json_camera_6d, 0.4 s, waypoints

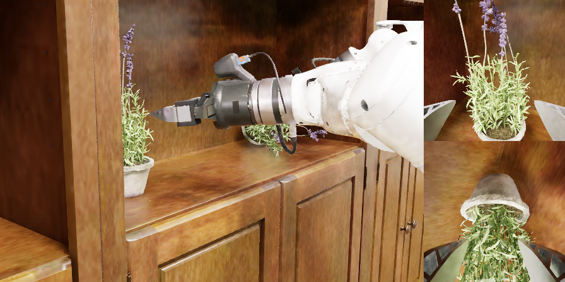R 180 -73 1361, -77 53 35, 56 83 -2, 54. L -73 -50 911, -94 6 35, 33 -19 92, 85. Camera 284, 0 -98 -19
{"right": {"position": [0.180, -0.073, 1.361], "rotation": [0.300, -0.185, 0.936, 0.560, 0.828, -0.016], "gripper": 0.054}, "left": {"position": [-0.073, -0.050, 0.911], "rotation": [-0.119, -0.980, -0.162, 0.333, -0.193, 0.923], "gripper": 0.085}}

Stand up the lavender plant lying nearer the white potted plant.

{"right": {"position": [0.146, -0.045, 1.377], "rotation": [0.335, -0.162, 0.928, 0.551, 0.833, -0.053], "gripper": 0.054}, "left": {"position": [-0.073, -0.050, 0.911], "rotation": [-0.118, -0.980, -0.163, 0.333, -0.194, 0.923], "gripper": 0.087}}
